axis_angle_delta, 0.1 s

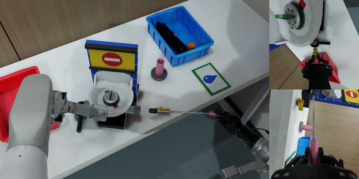R 399 -178 81, 97 25 -2, -2 16 99, 17. L 640 242 87, 43 -18 -88, -73 51 -46, 16. Camera 151 252 830, 50 -26 -83, -46 -89 0

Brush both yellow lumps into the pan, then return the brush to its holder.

right position: 2.2 0.7 6.4; rotation: -0.91 0.42 -0.04 11.9; gripper: 0.0
left position: 0.0 0.0 0.0; gripper: 0.0
